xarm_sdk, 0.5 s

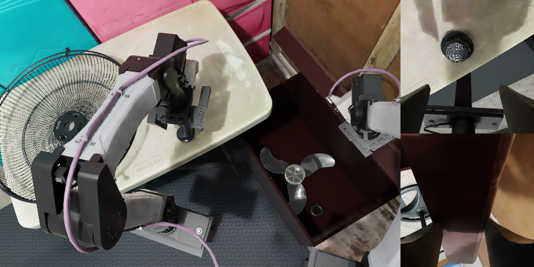R 346 -241 659, 26 -31 -92, 66 -63 40, 48. L 224 243 806, 16 1 -99, 10 -100 0, 87. Camera -1 2 1473, 30 26 -92, 30 -94 -17
right.set_servo_cartesian([346.0, -240.5, 659.2, 156.5, 2.4, 45.4])
right.set_gripper_position(474)
left.set_servo_cartesian([224.1, 242.7, 805.9, 179.8, -9.3, 5.6])
left.set_gripper_position(847)

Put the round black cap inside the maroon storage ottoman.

right.set_servo_cartesian([346.0, -240.5, 659.2, 156.7, 2.5, 45.4])
right.set_gripper_position(415)
left.set_servo_cartesian([223.1, 249.6, 787.6, 180.2, -6.3, 5.3])
left.set_gripper_position(848)
